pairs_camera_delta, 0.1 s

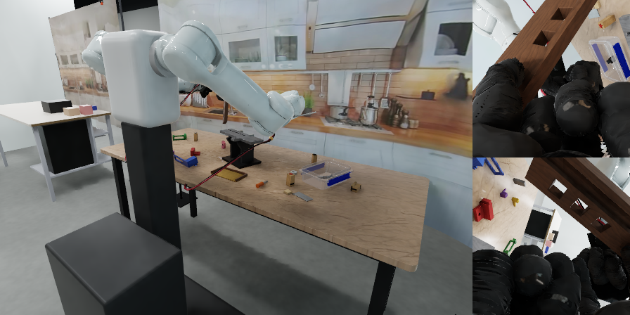R 4 -238 1189, -97 -11 -21, 21 -5 -98, 60, tips -26 -114 197, -25 -189 196, 6 -121 123, 17 -127 123, 27 -118 106. L -41 -293 1188, 14 45 -88, 98 8 20, 12, tips 2 123 194, -7 150 197, 3 115 136, 20 117 137, 34 114 113. Camera 485, 0 -94 -34

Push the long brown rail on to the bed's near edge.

R: position x=+11 y=+1 z=+4 rotation rx=-0.1 ry=+0.7 rz=+0.2 grip=+2 thumb thumb_x=+0 thumb_y=+0 thumb_z=+0 index index_x=+0 index_y=+0 index_z=+0 | L: position x=+0 y=+0 z=+0 grip=-12 thumb thumb_x=-1 thumb_y=+0 thumb_z=+0 index index_x=+0 index_y=+0 index_z=+0 middle middle_x=+0 middle_y=+0 middle_z=+0
